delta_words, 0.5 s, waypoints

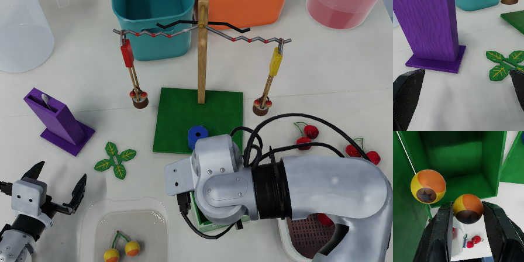R 55 556 188, 17 97 15, -14 -13 98, 27. L -257 626 229, 25 23 94, 96 9 -27, 82. Camera 682, 0 89 45, 100 0 0

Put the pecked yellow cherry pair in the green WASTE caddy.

R left 14 down 7 away 1 tipaway 1 cw 1 tipleft 1 close 3 L right 0
